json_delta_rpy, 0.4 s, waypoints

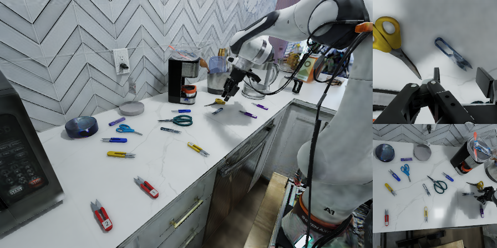R 502 -361 84, 25 23 -94, -66 75 1, 52. Camera 152 512 478, 48 -70 -53, -81 -59 5

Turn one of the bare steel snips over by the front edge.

{"arm": {"position": {"x": 14.7, "y": -3.5, "z": -7.7}, "rotation": {"roll": 1.6, "pitch": -1.9, "yaw": 17.9}}}
